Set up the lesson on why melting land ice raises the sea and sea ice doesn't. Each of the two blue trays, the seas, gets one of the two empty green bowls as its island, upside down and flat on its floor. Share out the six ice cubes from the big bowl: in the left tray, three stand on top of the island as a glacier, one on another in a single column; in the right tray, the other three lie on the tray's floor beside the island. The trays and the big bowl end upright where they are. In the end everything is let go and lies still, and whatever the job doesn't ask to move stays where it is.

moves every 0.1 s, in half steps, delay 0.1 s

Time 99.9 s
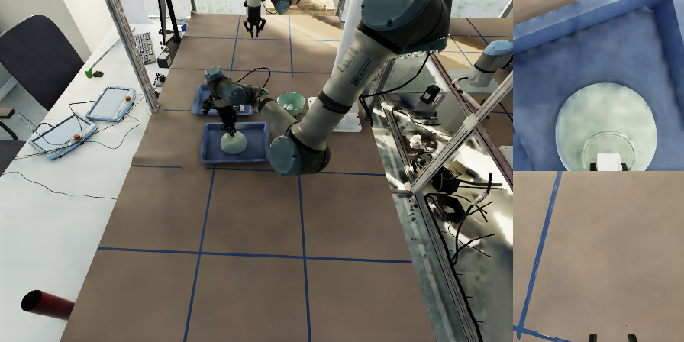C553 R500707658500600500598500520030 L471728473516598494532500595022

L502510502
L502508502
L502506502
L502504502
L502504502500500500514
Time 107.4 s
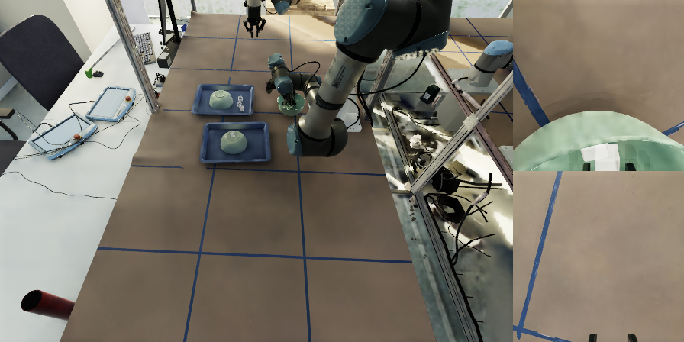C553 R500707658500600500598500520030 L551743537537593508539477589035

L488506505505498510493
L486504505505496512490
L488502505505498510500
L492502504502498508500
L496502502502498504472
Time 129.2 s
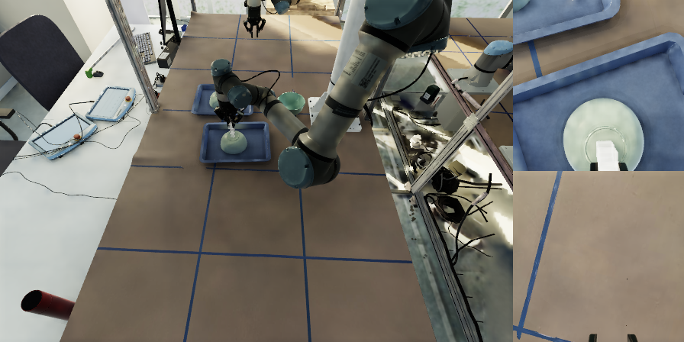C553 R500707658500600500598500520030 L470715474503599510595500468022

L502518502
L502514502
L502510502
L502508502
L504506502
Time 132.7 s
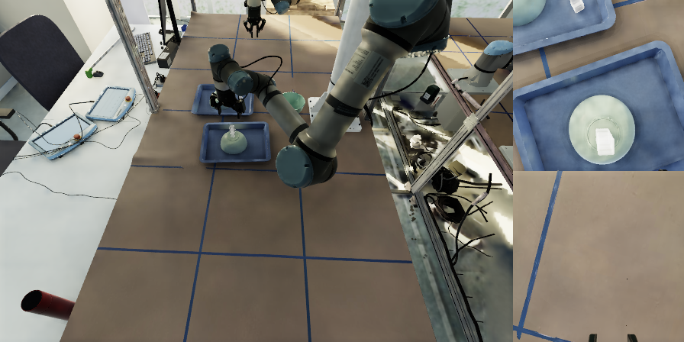C553 R500707658500600500598500520030 L469701472503600509595500468088

hold
hold
hold
hold
hold
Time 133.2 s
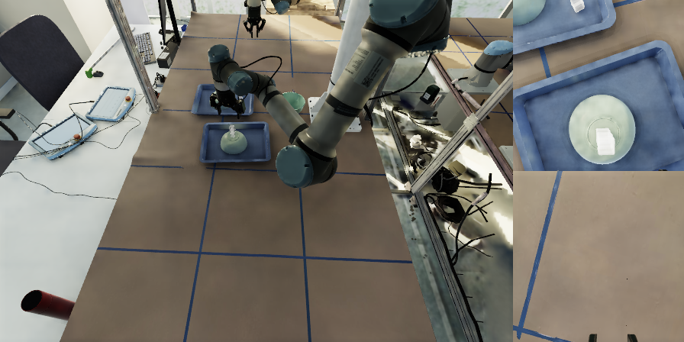C553 R500707658500600500598500520030 L469701472503600509595500468088

hold
hold
hold
hold
hold
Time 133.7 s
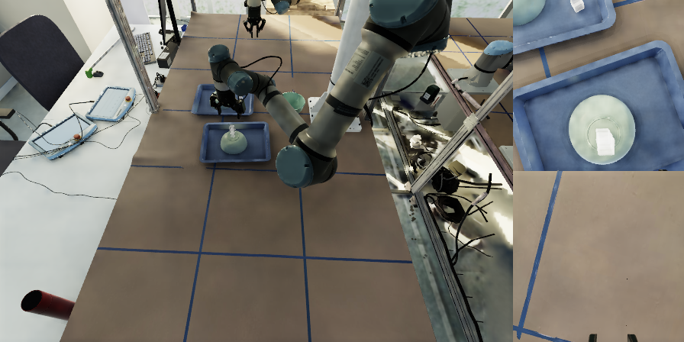C553 R500707658500600500598500520030 L469701472503600509595500468088

done
